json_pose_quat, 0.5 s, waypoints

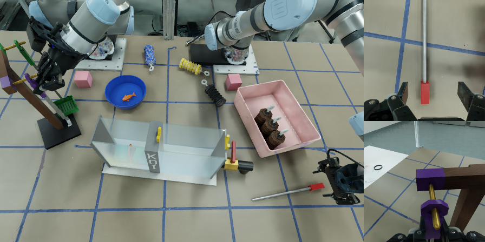R 497 -372 320, 41 -71 -58, -87 -49 -1, 23. L 728 541 114, -9 -7 -99, -98 -18 10, 74. Camera 874 6 796, -50 7 -87, 2 100 7
{"right": {"position": [0.497, -0.372, 0.320], "rotation": [0.230, 0.766, -0.449, 0.399], "gripper": 0.023}, "left": {"position": [0.728, 0.541, 0.114], "rotation": [0.058, 0.767, -0.639, -0.013], "gripper": 0.074}}

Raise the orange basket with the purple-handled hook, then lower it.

{"right": {"position": [0.484, -0.350, 0.322], "rotation": [0.230, 0.767, -0.448, 0.397], "gripper": 0.000}}
